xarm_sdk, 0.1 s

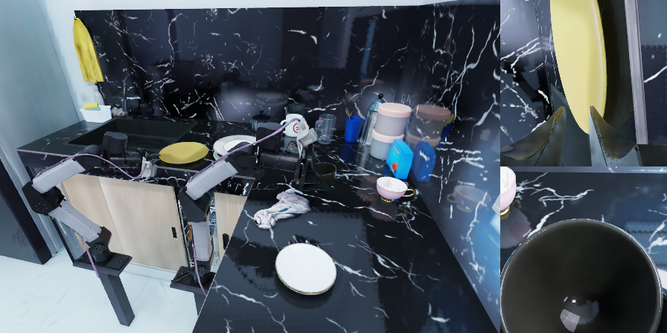R 37 -647 149, 1 -100 -9, -100 -1 1, 76. L 216 10 52, 73 -61 -31, -30 13 -95, 16. Camera -626 -579 549, 85 20 -49, 23 -97 0
right.set_servo_cartesian([36.8, -647.1, 149.4, 174.4, -85.0, -84.0])
right.set_gripper_position(742)
left.set_servo_cartesian([216.4, 10.4, 51.7, -108.4, -5.0, -128.0])
left.set_gripper_position(159)

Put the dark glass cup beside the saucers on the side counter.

right.set_servo_cartesian([-51.0, -647.7, 152.3, 176.9, -85.4, -99.5])
right.set_gripper_position(394)
left.set_servo_cartesian([215.4, 11.2, 55.4, -107.8, -5.7, -128.1])
left.set_gripper_position(154)
